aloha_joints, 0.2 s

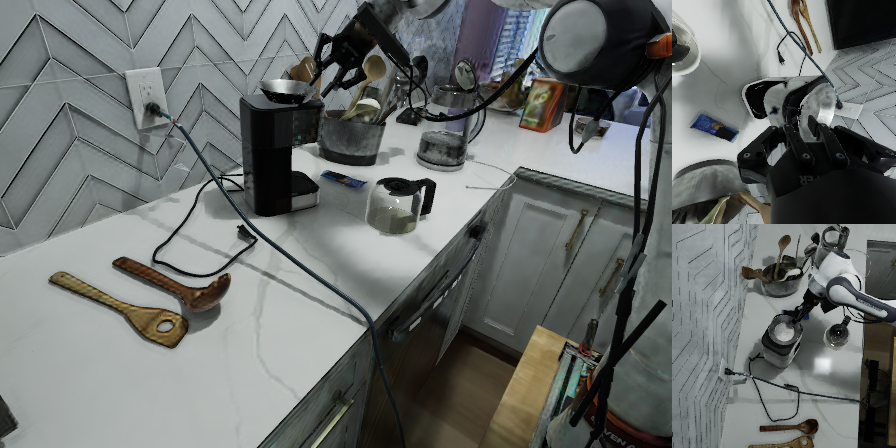R joints -12 20 -13 -76 45 102 5, 714 -120 283, 37 52 -77, 48 60 64, 34. Camera 139 532 468, 52 -67 -53, -77 -64 6
[-0.207, 0.351, -0.234, -1.329, 0.793, 1.788, 0.088, 0.39]

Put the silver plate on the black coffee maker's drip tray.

[-0.189, 0.328, -0.232, -1.383, 0.790, 1.852, 0.077, 0.25]
